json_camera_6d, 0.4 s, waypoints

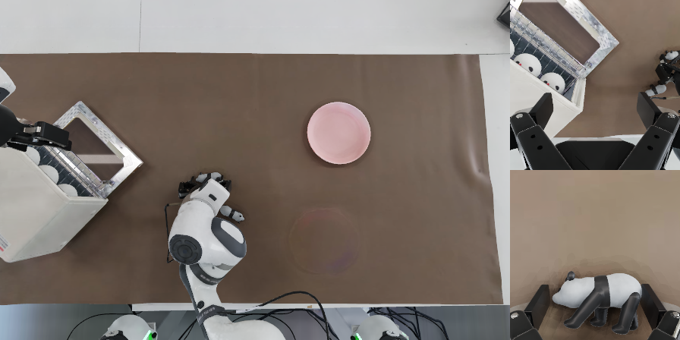R -148 26 874, -2 -40 92, 100 -3 1, 88. L -420 -47 563, 2 20 98, 100 0 -2, 88. Camera 879, 0 -11 -99
{"right": {"position": [-0.148, 0.026, 0.874], "rotation": [-0.026, -0.917, -0.397, 0.999, -0.034, 0.012], "gripper": 0.088}, "left": {"position": [-0.420, -0.047, 0.563], "rotation": [0.004, -0.980, 0.200, 1.000, -0.001, -0.022], "gripper": 0.088}}

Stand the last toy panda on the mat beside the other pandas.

{"right": {"position": [-0.134, 0.038, 0.814], "rotation": [-0.026, -0.926, -0.376, 1.000, -0.030, 0.007], "gripper": 0.088}, "left": {"position": [-0.407, -0.044, 0.575], "rotation": [0.003, -0.971, 0.237, 1.000, -0.002, -0.022], "gripper": 0.088}}
